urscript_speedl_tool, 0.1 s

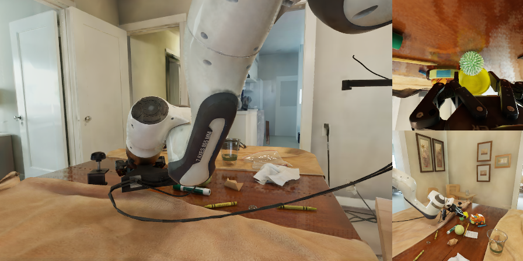R -186 212 682, -28 61 74, -93 0 -36, 59. Camera 250, 0 11 99, 100 2 0

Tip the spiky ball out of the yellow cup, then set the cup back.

speedl(in_tool([-0.018, 0.001, -0.031, -0.03, 0.50, 0.20]), a=5)
rq_move(200)
